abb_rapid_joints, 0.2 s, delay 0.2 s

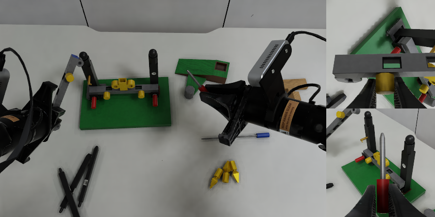R joints 8 83 -30 -72 -48 43, 295 -96 220, 49 80 -35, 84 -53 -5, 10. L joints -17 77 -24 -39 1 -40, 291 209 135, 61 -20 -77, 65 -42 63, 15. Camera 11 -14 700, 47 0 -89, 1 -100 0
T_ROB_R: MoveAbsJ [8.4,82.6,-29.6,-72.4,-48.3,42.6], vmax, fine, tool0;
T_ROB_R: g_MoveTo 10.1;
T_ROB_L: MoveAbsJ [-17.3,76.7,-24.4,-39.2,0.9,-40.2], vmax, fine, tool0;
T_ROB_L: g_MoveTo 14.6;

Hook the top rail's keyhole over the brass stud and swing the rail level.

T_ROB_R: MoveAbsJ [7.1,83.3,-30.9,-72.6,-52.2,39.6], vmax, fine, tool0;
T_ROB_R: g_MoveTo 0.0;
T_ROB_L: MoveAbsJ [-29.8,84.9,-19.7,-16.4,-28.9,-45.3], vmax, fine, tool0;
T_ROB_L: g_MoveTo 0.0;
